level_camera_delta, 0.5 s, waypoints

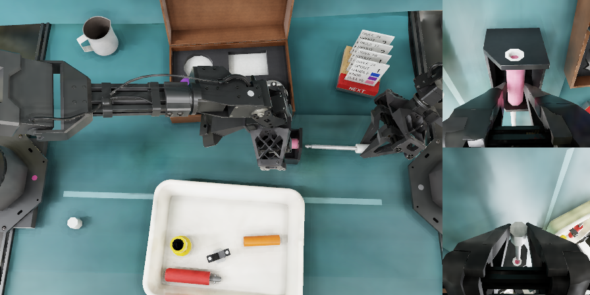R 275 745 228, -51 76 -40, -6 -50 -87, 17. L 102 735 242, 28 96 0, 7 -2 100, 18. Camera 792, -2 95 30, 100 2 0

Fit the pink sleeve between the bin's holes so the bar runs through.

R488499502500499500483 L500500500500500500482
